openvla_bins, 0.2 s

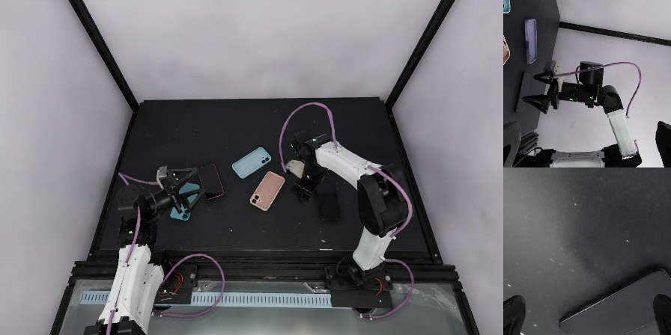R 196 78 966, 4 55 83, 60 -68 42, 93. L -160 44 805, 83 -47 30, -8 -63 -77, 93. Camera 940, -3 -52 -86

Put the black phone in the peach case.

138 128 127 129 144 154 255 128 128 128 128 128 128 255
